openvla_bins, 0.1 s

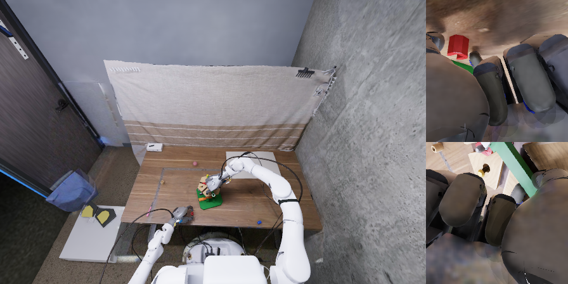R -8 335 1205, -9 57 82, 97 -13 20, 11, tips -11 -157 231, -8 -172 231, 4 -138 136, 28 -137 128, 36 -151 114. L -156 534 1272, 47 51 72, -17 -75 64, 35, tips -56 146 221, -54 190 223, -24 140 124, -1 144 121, 16 150 113. Camera 1317, 1 -67 -74

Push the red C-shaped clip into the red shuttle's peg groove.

128 128 128 128 128 128 0 128 128 128 128 128 128 128 128 128 128 128 128 128 128 128 128 128 128 128 128 128 89 128 128 128 128 128 128 128 128 128 128 128 128 128 128 128
